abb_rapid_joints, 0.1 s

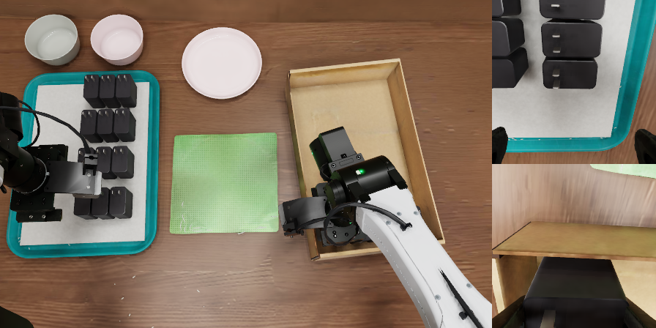R joints 20 95 69 -67 -1 -79, 266 -157 113, -5 -1 -100, 99 15 -5, 56. L joints 16 101 83 -74 -1 104, 308 337 147, -2 1 -100, -100 -5 2, 83. Camera 149 2 877, 28 0 -96, 1 -100 1
T_ROB_R: MoveAbsJ [20.2,95.3,68.9,-66.6,-1.4,-79.2], vmax, fine, tool0;
T_ROB_R: g_MoveTo 55.9;
T_ROB_L: MoveAbsJ [16.1,101.3,83.3,-73.8,-0.6,104.1], vmax, fine, tool0;
T_ROB_L: g_MoveTo 83.4;

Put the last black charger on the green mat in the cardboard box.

T_ROB_R: MoveAbsJ [20.3,98.5,62.4,-59.0,-1.3,-77.7], vmax, fine, tool0;
T_ROB_R: g_MoveTo 39.9;
T_ROB_L: g_MoveTo 82.8;
